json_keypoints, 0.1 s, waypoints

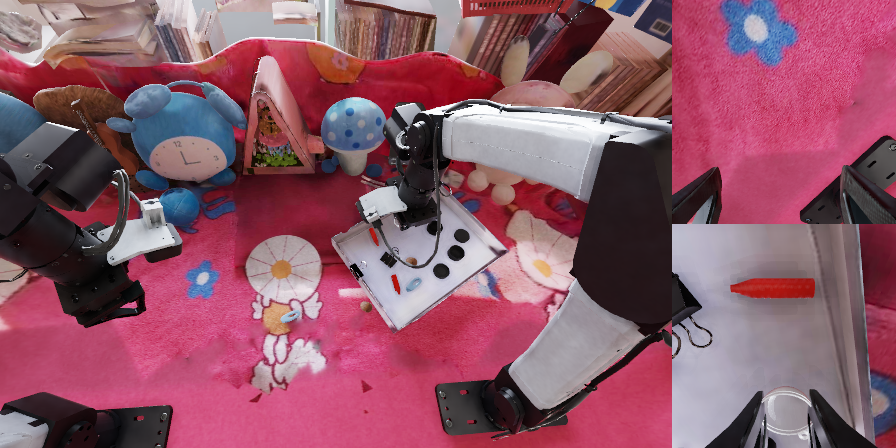R 330 -201 38, 0 0 -100, 96 26 0, 26. L 182 246 134, -2 0 -100, -82 -57 1, 69. Camera 35 -26 547, 50 -7 -86, -7 -100 4
{"right": {"points": [329.8, -201.2, 157.8, 307.8, -207.3, 37.8, 352.2, -195.1, 37.9]}, "left": {"points": [183.6, 246.2, 253.9, 145.0, 221.0, 134.5, 218.2, 272.0, 133.4]}}

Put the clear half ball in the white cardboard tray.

{"right": {"points": [329.5, -206.1, 137.8, 298.6, -214.7, 18.3, 356.9, -198.7, 17.4]}, "left": {"points": [184.6, 246.2, 253.8, 144.8, 220.6, 134.8, 218.5, 272.0, 133.0]}}
